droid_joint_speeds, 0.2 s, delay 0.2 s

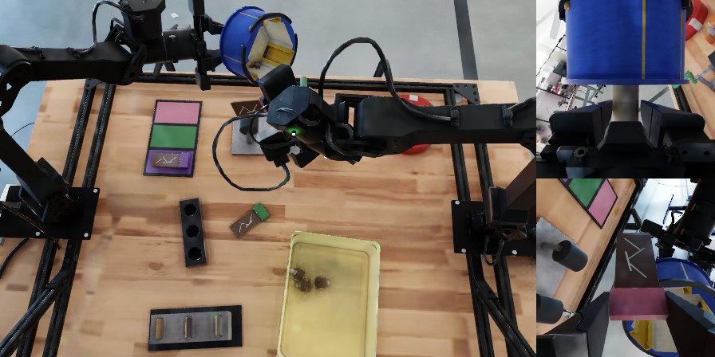R joints -5 101 86 -26 35 -64, 144 9 256, 62 56 -55, 40 38 83, 37. L joints 51 97 54 29 30 -113, 319 86 226, 34 -91 -22, -54 0 -84, 30. Camera -232 -10 863, 37 3 -93, 4 -100 -1

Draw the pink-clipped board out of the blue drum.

[-0.04, 0.22, -0.02, 0.18, -0.43, 0.63, 1.00, 0.00, 0.00, 0.00, 0.00, 0.00, 0.00, 1.00]
